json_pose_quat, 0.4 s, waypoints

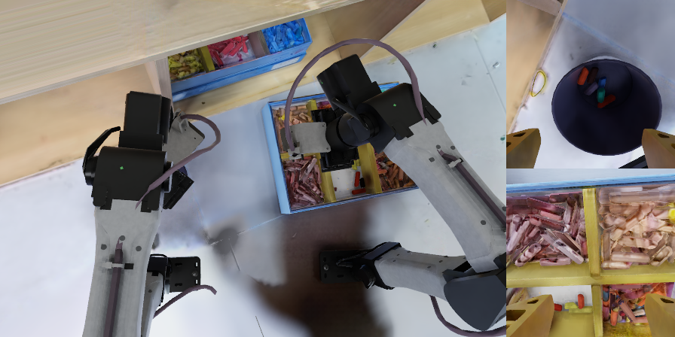R 256 -101 134, 1 2 -100, 99 16 2, 59. L 202 213 146, 13 -1 -99, -64 -77 -8, 70. Camera 129 157 794, 11 -18 -98, -2 -98 18
{"right": {"position": [0.256, -0.101, 0.134], "rotation": [0.001, -0.649, -0.761, -0.011], "gripper": 0.059}, "left": {"position": [0.202, 0.213, 0.146], "rotation": [0.016, -0.938, 0.341, -0.065], "gripper": 0.070}}

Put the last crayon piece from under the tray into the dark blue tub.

{"right": {"position": [0.251, -0.088, 0.136], "rotation": [0.034, -0.647, -0.761, -0.025], "gripper": 0.060}, "left": {"rotation": [0.016, -0.938, 0.341, -0.066]}}
